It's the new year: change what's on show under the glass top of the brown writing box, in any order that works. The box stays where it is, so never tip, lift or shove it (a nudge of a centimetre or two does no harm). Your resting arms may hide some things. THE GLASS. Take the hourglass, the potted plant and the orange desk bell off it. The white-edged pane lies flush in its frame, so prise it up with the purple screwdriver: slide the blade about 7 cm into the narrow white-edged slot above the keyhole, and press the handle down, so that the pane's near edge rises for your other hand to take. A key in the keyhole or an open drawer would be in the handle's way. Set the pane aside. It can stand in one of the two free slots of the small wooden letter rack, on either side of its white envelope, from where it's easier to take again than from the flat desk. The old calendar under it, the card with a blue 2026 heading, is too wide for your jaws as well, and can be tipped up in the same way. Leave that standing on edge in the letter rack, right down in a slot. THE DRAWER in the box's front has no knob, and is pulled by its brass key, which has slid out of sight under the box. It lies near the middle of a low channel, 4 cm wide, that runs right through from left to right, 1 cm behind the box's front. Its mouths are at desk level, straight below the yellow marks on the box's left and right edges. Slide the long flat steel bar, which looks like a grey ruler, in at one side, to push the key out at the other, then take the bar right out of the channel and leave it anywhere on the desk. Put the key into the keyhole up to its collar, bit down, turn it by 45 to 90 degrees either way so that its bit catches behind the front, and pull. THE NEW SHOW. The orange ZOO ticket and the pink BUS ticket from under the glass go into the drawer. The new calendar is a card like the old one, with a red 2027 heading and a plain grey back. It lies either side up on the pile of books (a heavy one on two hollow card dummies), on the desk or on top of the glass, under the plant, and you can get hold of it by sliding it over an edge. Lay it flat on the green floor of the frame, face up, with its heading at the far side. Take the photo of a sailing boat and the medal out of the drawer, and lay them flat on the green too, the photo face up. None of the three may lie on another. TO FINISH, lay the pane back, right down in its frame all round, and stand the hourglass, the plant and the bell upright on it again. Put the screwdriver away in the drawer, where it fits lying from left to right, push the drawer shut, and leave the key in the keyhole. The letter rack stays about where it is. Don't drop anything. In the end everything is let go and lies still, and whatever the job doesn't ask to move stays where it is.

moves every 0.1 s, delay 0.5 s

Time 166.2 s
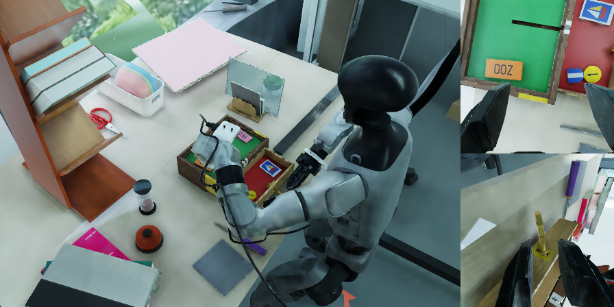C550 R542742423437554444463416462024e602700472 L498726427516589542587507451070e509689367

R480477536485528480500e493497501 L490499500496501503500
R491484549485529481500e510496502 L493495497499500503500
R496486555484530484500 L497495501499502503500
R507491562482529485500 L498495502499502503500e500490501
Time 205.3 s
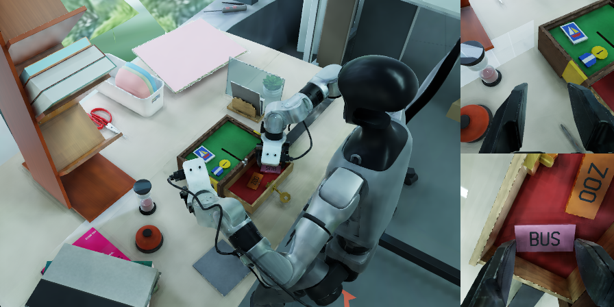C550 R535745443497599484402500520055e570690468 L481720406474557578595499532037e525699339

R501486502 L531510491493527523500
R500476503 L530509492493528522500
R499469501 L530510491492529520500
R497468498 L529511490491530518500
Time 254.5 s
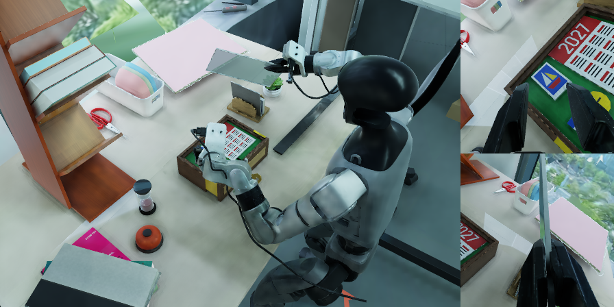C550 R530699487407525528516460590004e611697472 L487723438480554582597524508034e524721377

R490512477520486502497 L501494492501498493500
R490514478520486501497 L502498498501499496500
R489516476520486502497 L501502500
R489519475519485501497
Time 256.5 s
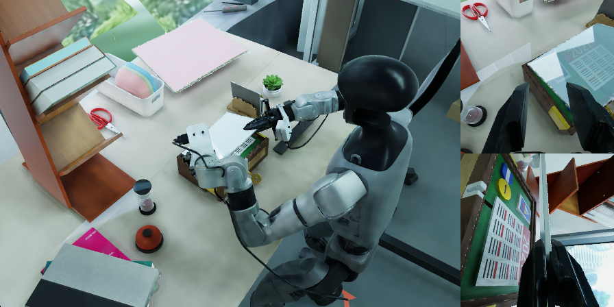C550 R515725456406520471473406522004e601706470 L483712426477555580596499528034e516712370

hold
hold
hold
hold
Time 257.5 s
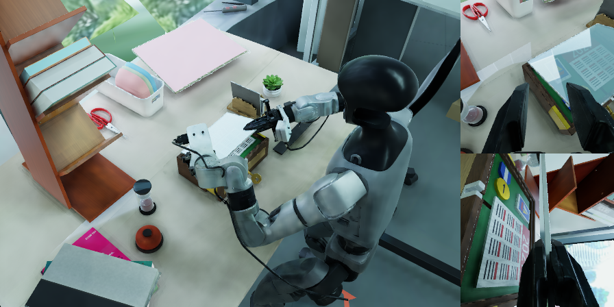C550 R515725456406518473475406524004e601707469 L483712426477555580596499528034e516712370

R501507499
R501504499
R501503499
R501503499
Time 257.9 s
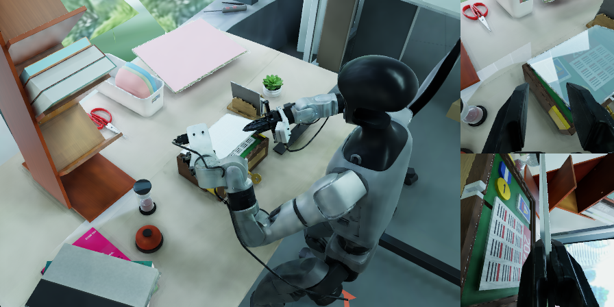C550 R514726456405517473476406525004e601708469 L483712426477555580596499528034e516712370

R501503499
R500502499
hold
hold
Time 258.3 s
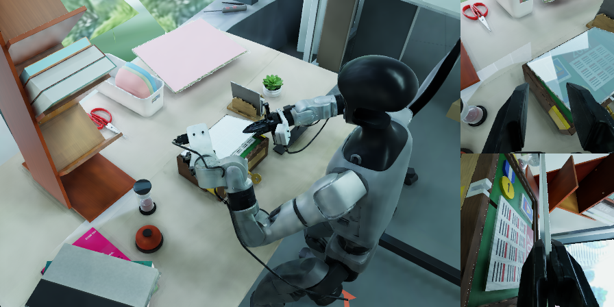C550 R514727456405517473476406524004e601708469 L483712426477555580596499528034e516712370

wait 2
R501502501500500501497
R503504501500500502497
R502505501
R501506501
R498504502
R497502503
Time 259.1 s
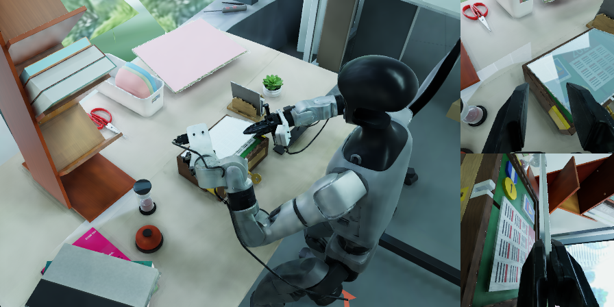C550 R514728456405517472476406524004e601709469 L483712426477555580596499528034e516712370

R497501502
R498500502
R499500501
hold
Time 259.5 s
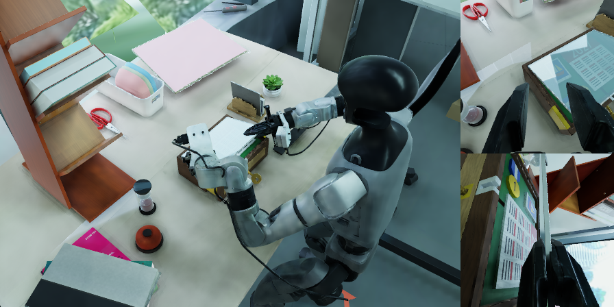C550 R515730456405515472478405524004e601709468 L483712426477555580596499528034e516712370

R499500502
hold
hold
hold
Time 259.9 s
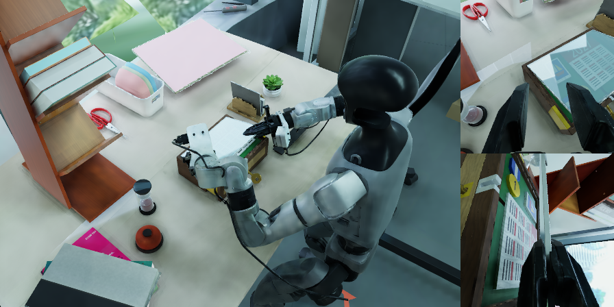C550 R514730456405515472478405524004e600709468 L483712426477555580596499528034e516712370

R498497502496501495531
R498494502492500490531
R499497501488501485522
R501502501487500483505
R503506500486500483500
R503507500486500483500
R504508500486501482500
R505508500486501482500
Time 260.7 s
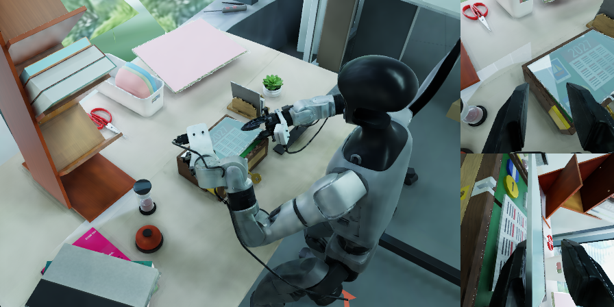C550 R514729456407521471470409530033e599708469 L483712426477555580596499528034e516712370

R507508498486501482500
R507507496487500483500
R508505495490500487500
R509503495492500490500
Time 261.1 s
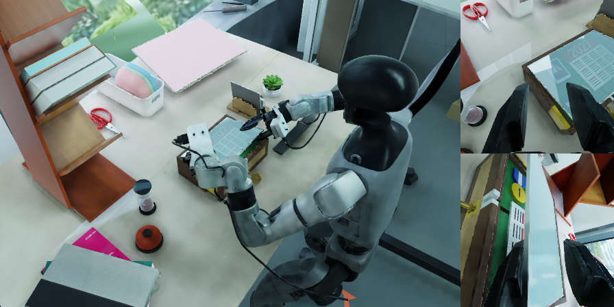C550 R515731455412534466454423543034e598706470 L483712426477555580596499528034e516712370

R510500494495500494500
R511498493497500496500
R511489493
R510481494
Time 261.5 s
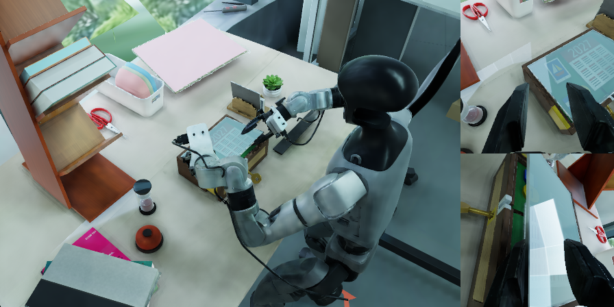C550 R517733454419544461441440554034e598705471 L483712426477555580596499528034e516712370

R509482496e507495502
R507483496e505496501
R505490498
R504498500
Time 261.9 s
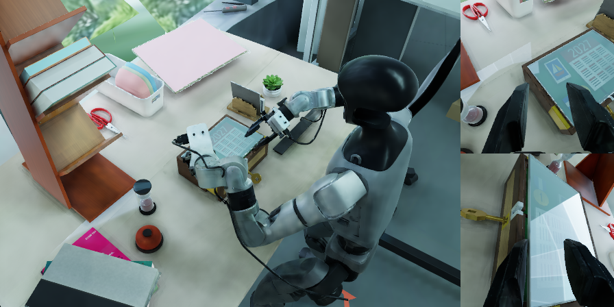C550 R520731451421545459439444556034e599704471 L483712426477555580596499528034e516712370

R503502501
R503503501
R503503501
R503504502
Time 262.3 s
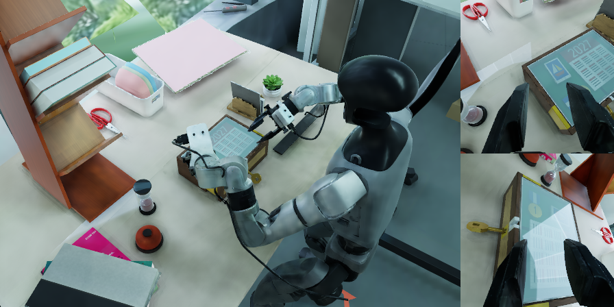C550 R522724449421545459439444556034e601702472 L483712426477555580596499528034e516712370

R502503501
R501503501
R501502501
R501502501
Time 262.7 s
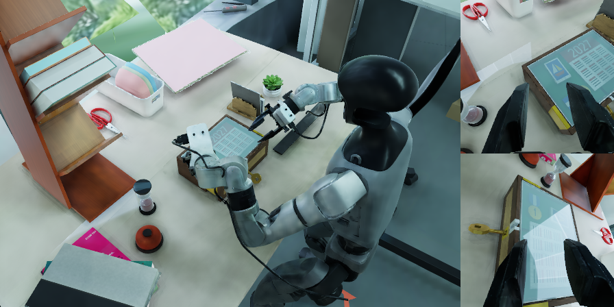C550 R522724449421545459439444556034e601702472 L483712426477555580596499528034e516712370

hold
hold
hold
hold
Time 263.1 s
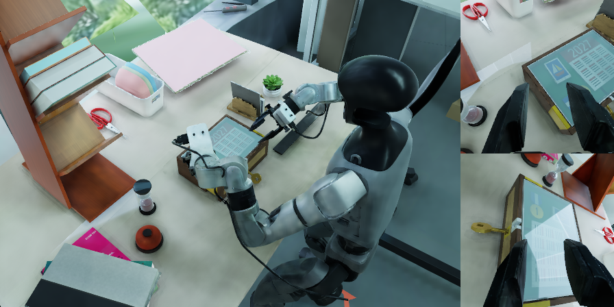C550 R523725449421546459438445556034e601702472 L483712426477555580596499528034e516712370

L494508499499497504540
L488517499499494507540
L477528492499486513536
L468533485500480517517
L464532468501473519507
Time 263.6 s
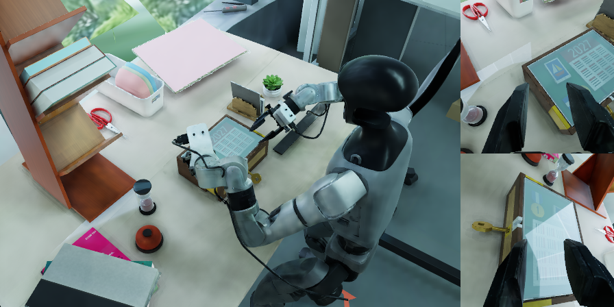C550 R523725449422546459438446557034e601702472 L483712426477555580596499528034e516712370

L460525455502470520500
L465521444504468516500
L471518440507468512500
L479516442510470507500
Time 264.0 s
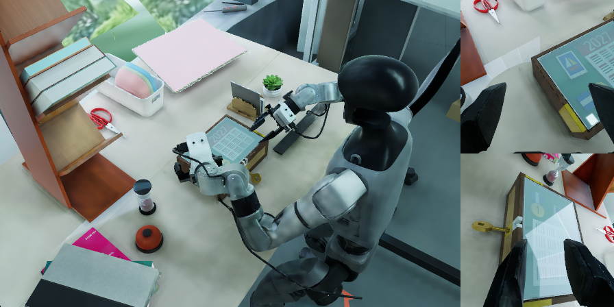C550 R523725449422546459438446557034e601702472 L478721424465554576592506538080e522718370

L485514447511473504500
L492514458513479500500
L496515464513482498500
L499513474511487498500
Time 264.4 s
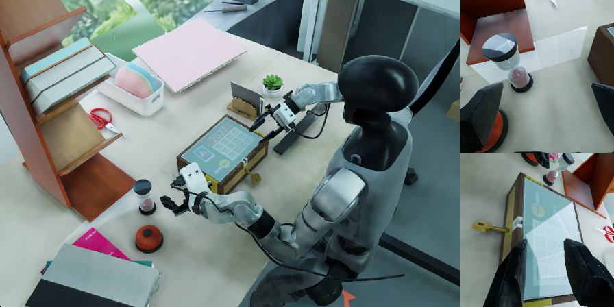C550 R523725449422546459438446557034e601702472 L465734406428542555567518572084e537729370

L501511481509490498500
L501505491505495499500
L501502499503499500500
L502500504
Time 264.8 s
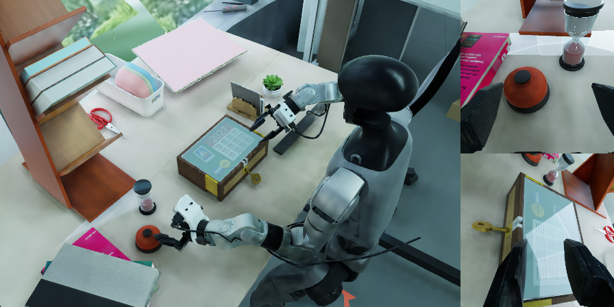C550 R523725449422546459438446557034e601702472 L461739390415536538544510589084e544732371

L502499506
L502499506
L502498506
L501498505
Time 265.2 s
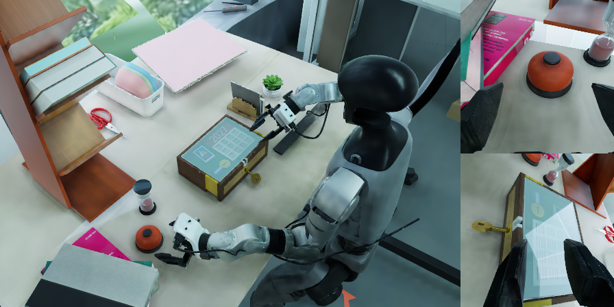C550 R523725449422546459438446557034e601702472 L460743382411536529531500595084e546732372

L501498504
L500499503
hold
hold
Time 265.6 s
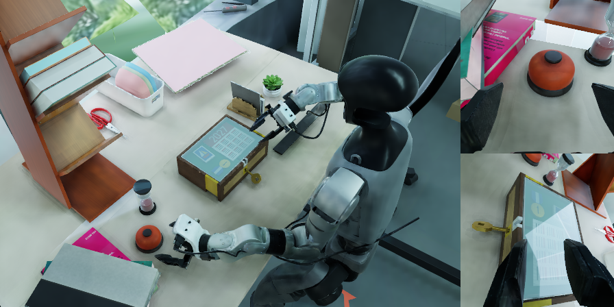C550 R523725449422546459438446557034e601702472 L460743382411535530532499595084e547732372

hold
hold
L495505503
L490511505
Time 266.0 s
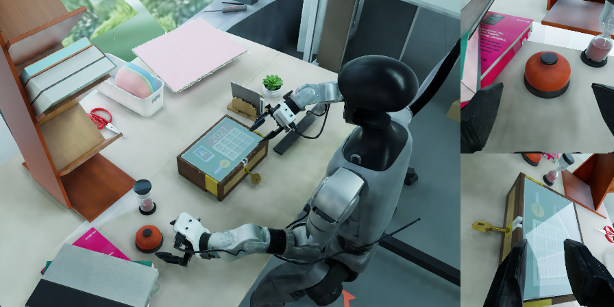C550 R523725449422546459438446557034e601702472 L461743383411535531533499594084e547733373

L485516507
L483517507
L484515506
L484513505
L485508504
L485507504
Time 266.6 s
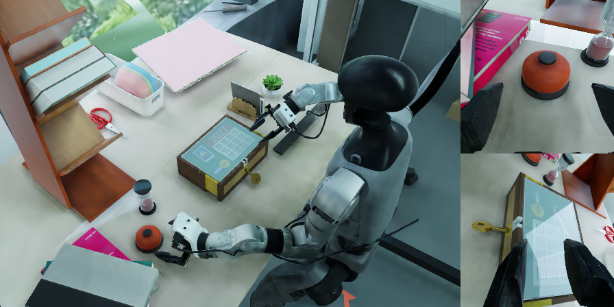C550 R523725449422546459438446557034e601702472 L459745385412535531533499594084e546732373

L486505504
L487505504
L491503502
L495501500
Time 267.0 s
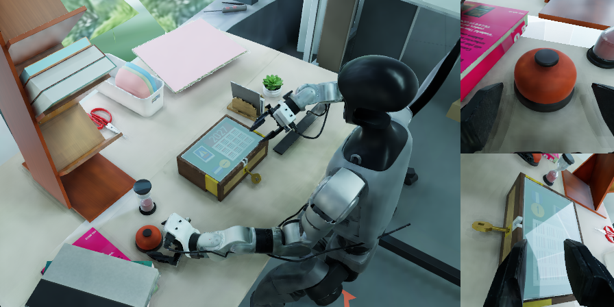C550 R523725449422546459438446557034e601702472 L453750388412535532534499594084e541731374

L498499499
L497497499
L497497499
L498498500
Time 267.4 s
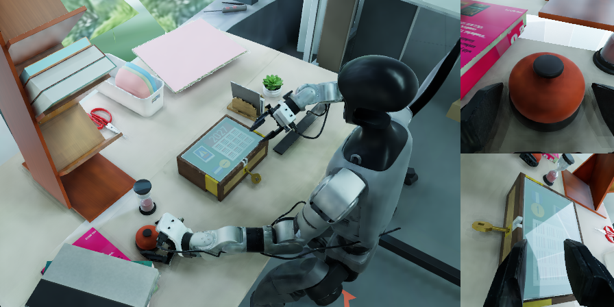C550 R523725449422546459438446557034e601702472 L449752389412535532533499594084e537729374

hold
hold
L500499500500500500460
L500500500500500500460
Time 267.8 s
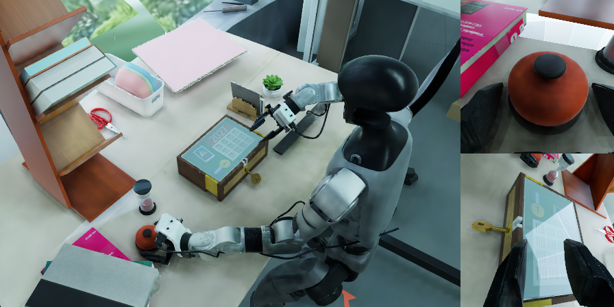C550 R523725449422546459438446557034e601702472 L449753389412535531533499594084e536729374

L500500500500500500460
L500500500500500500460
L500500500500500500460
L500500500500500500460
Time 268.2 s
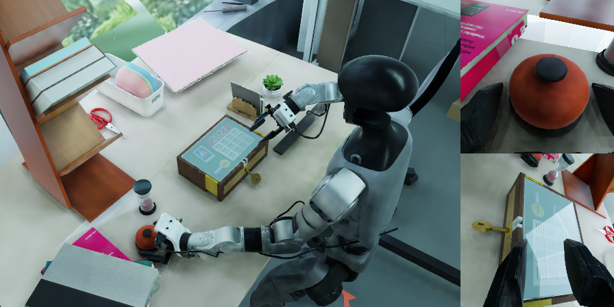C550 R523725449422546459438446557034e601702472 L448752389412535531533499594077e536729374

hold
hold
hold
hold
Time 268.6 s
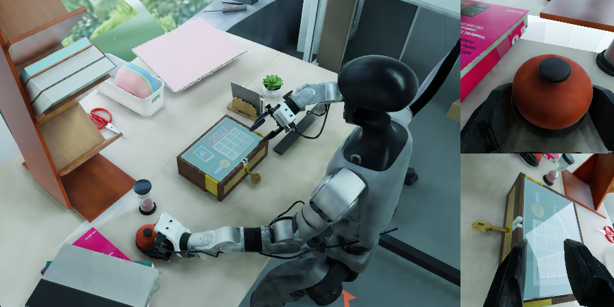C550 R523725449422546459438446557034e601702472 L448752389412535531533499594065e536729374

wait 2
L500489500
L500479500
L504466504500501499490
L508462509500503497490
L524465524502507493490
L537471537504511489490
L546475550504515490490
L546477554502517492490
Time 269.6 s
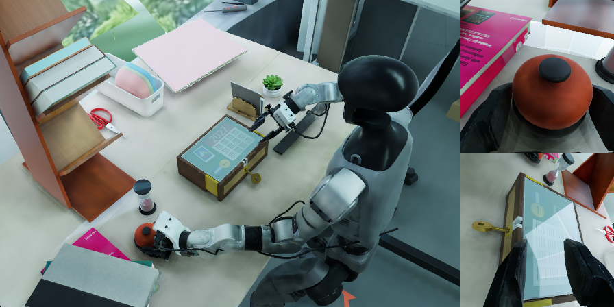C550 R523725449422546459438446557034e601702472 L448748388411535530532499595065e536729375

L544480560501519496490
L541481563500520500490
L538486565499522504490
L536488564498523507490
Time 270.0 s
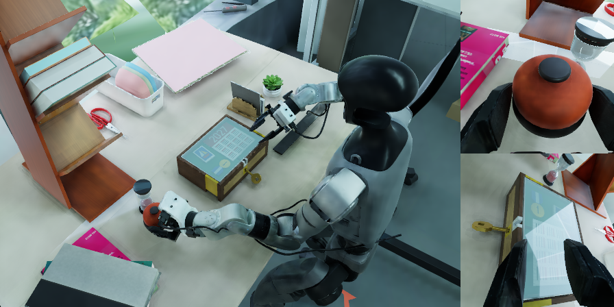C550 R523725449422546459438446557034e601702472 L458735399419541542542491590065e537729378

L532491559498522508490
L530492555499522509490
L525501545500518507490
L522507536501516506490
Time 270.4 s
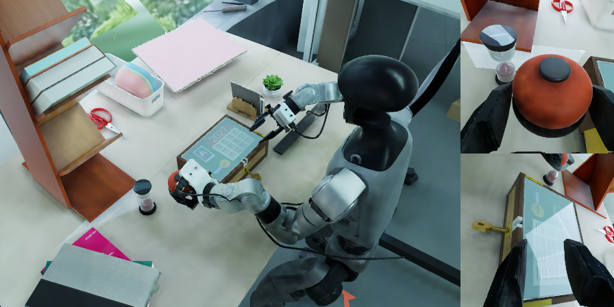C550 R523725449422546459438446557034e601702472 L471728418430542558560489579065e538729382

L515514523501510503490
L507519511500505502490
L503518506
L502516503
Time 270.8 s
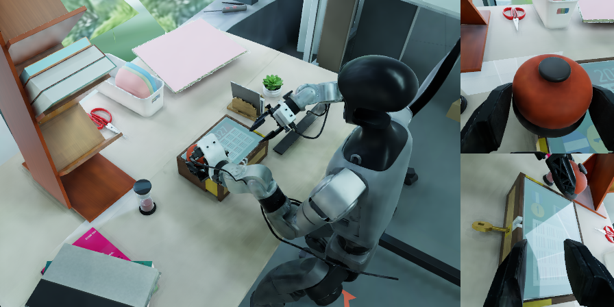C550 R523725449422546459438446557034e601702472 L482726437444538573578497562065e539729384

L502509503
L502504502
L502502502
L502502501
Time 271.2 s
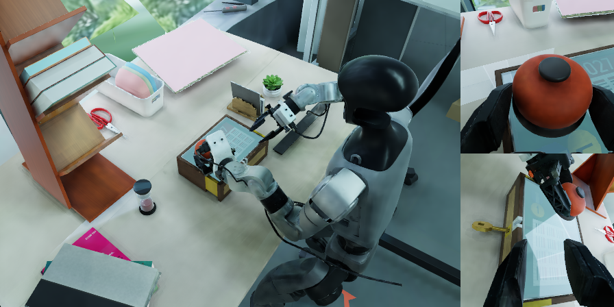C550 R523725449422546459438446557034e601702472 L486731444450536579585500553065e542730384

L502502501
L502502501
L501502501
hold
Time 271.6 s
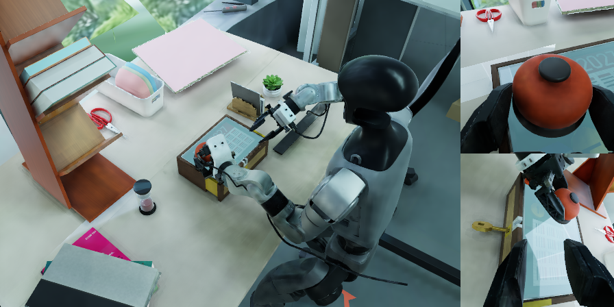C550 R523725449422546459438446557034e601702472 L486733444450535579585501553065e543730383

hold
hold
hold
hold
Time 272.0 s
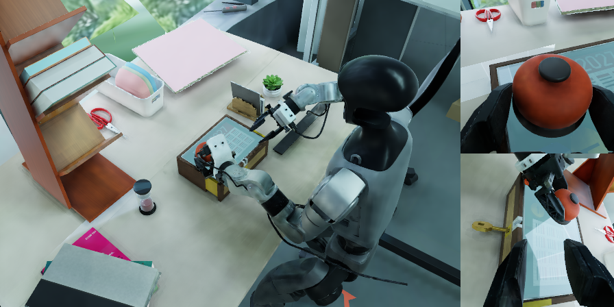C550 R523725449422546459438446557034e601702472 L486733444451535580585500553065e544730383

hold
R504500509498505501540 L501501500500500499521
R508501517495510502540 L500501500500500499521
R513500529491518504533 L500501499500500499518
R516498535488522506514 L500498500
R518499542487526507505 L505495494
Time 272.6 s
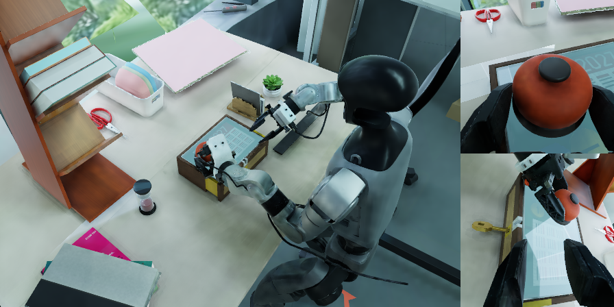C550 R523725449422546459438446557034e603702472 L486733444451535580585500553065e544730383

R517497544486527508500 L509493488
R517499548487528508500 L513489481
R517501550487529507500 L515487477
R517504551487530507500 L514483478
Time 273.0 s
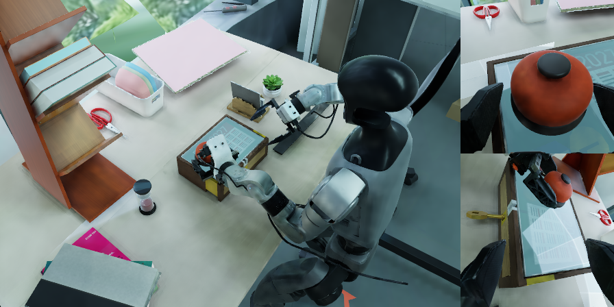C550 R528728458414543472452450572080e609702470 L487734444451536580585499553084e544731382

R517506551486530506500 L511480481
R517509551486530506500 L508481487
R517511551486530505500e503516489 L505485489
R517514550486530505500e499518490 L503491494
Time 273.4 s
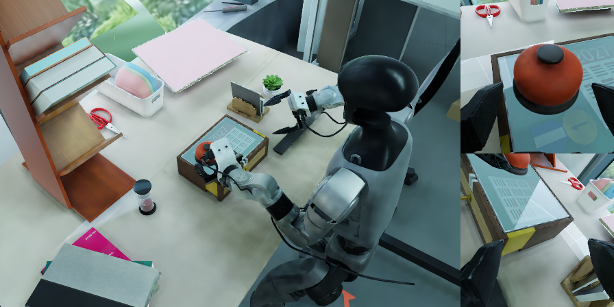C550 R536730472406534497483461590080e619702466 L491732439451536580585498553084e546732380

R518515551486531504500 L500496496
R517516549487530503500 L499499498
R514515546487528504500 L498500499
R512514541488525503500 L498500499
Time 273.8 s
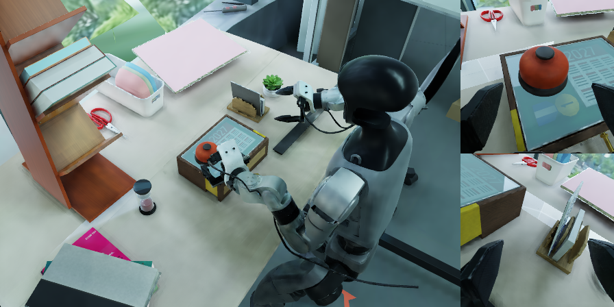C550 R541733488408529526519476595080e622705463 L494726434452535580585498552084e546732377

R511513536489522502500 L498499498
R509511527491517502500 L498499499
R507510521492513501500
R504506512496508501500
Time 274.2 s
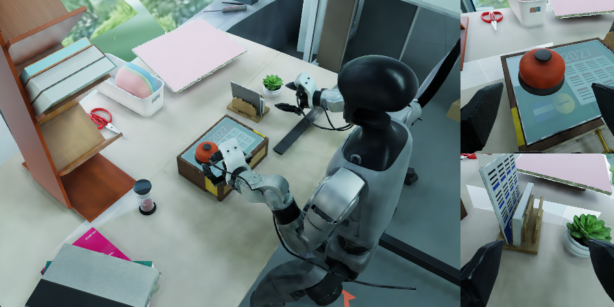C550 R545738503420530553553492584080e619711461 L495725433452535580585498552084e545732377

R502502505498503500500
hold
hold
hold
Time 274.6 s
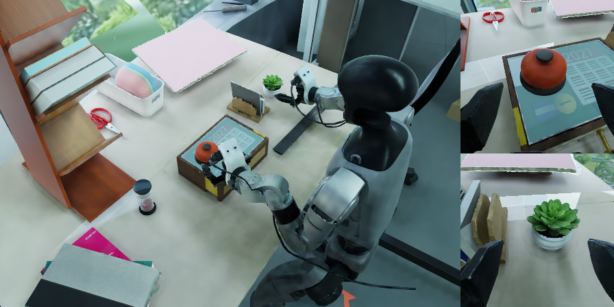C550 R547741513432534565570502572080e615713461 L494725433451535580585499553084e545732377

hold
hold
hold
hold
